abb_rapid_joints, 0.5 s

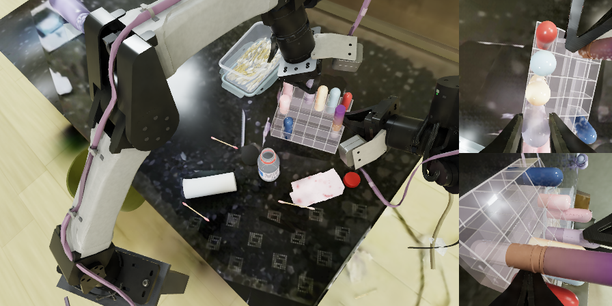R joints 18 117 48 37 -42 -110, 394 -63 67, 39 84 -39, 19 34 92, 0. L joints -30 141 135 -73 16 55, 430 13 113, 3 -33 -94, -100 -6 -1, 20. Camera 52 -1 554, 39 26 -88, 28 -95 -15
T_ROB_R: MoveAbsJ [18.2,116.7,47.7,37.4,-42.4,-110.4], vmax, fine, tool0;
T_ROB_R: g_MoveTo 0.0;
T_ROB_L: MoveAbsJ [-29.6,140.8,134.9,-72.8,16.0,55.4], vmax, fine, tool0;
T_ROB_L: g_MoveTo 19.7;

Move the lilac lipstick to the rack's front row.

T_ROB_R: MoveAbsJ [18.1,117.5,46.8,33.5,-39.9,-109.7], vmax, fine, tool0;
T_ROB_L: MoveAbsJ [-29.9,137.7,134.3,-72.9,15.2,55.2], vmax, fine, tool0;
T_ROB_L: g_MoveTo 6.7;
